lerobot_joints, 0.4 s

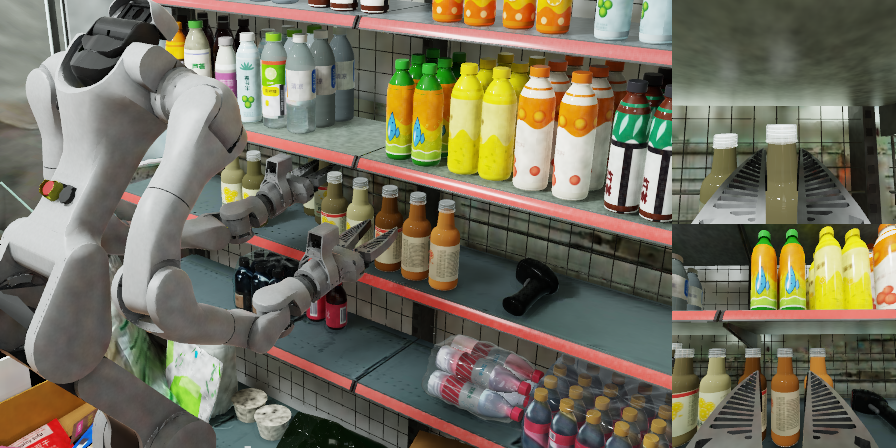R joints -101 -9 0 -113 6 39 -5, 405 -256 158, 98 0 18, 0 -100 0, 60. L joints 58 -3 18 -90 8 -17 17, 653 90 173, 98 -1 17, -1 -100 0, 42. Camera -917 -1224 822, 72 59 -37, 64 -77 0
{"right_j1.pos": -101.2, "right_j2.pos": -9.3, "right_j3.pos": -0.1, "right_j4.pos": -112.6, "right_j5.pos": 5.9, "right_j6.pos": 38.9, "right_j7.pos": -4.5, "right_grip.pos": 50, "left_j1.pos": 58.0, "left_j2.pos": -3.1, "left_j3.pos": 17.7, "left_j4.pos": -89.6, "left_j5.pos": 8.3, "left_j6.pos": -16.9, "left_j7.pos": 17.5, "left_grip.pos": 35}

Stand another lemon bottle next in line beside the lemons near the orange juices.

{"right_j1.pos": -101.2, "right_j2.pos": -9.3, "right_j3.pos": -0.1, "right_j4.pos": -112.6, "right_j5.pos": 5.9, "right_j6.pos": 38.9, "right_j7.pos": -4.5, "right_grip.pos": 51, "left_j1.pos": 69.8, "left_j2.pos": 0.5, "left_j3.pos": 20.0, "left_j4.pos": -100.4, "left_j5.pos": 8.8, "left_j6.pos": -18.2, "left_j7.pos": 14.8, "left_grip.pos": 30}
